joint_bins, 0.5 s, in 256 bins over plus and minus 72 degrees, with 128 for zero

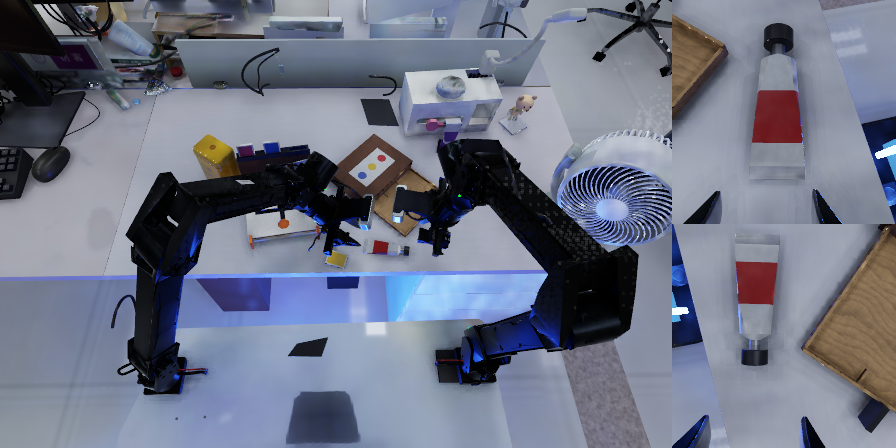R joints 9 81 60 -60 -15 -66, 256 -217 101, 7 27 -96, 97 -24 0, 43. L joints -42 119 82 -27 35 54, 279 -85 43, -15 -67 -73, -97 23 0, 42. Camera -121 -16 832, 48 -2 -88, -3 -100 1

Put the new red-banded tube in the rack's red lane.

128 128 128 128 128 128 128 127 129 128 130 127 126 121
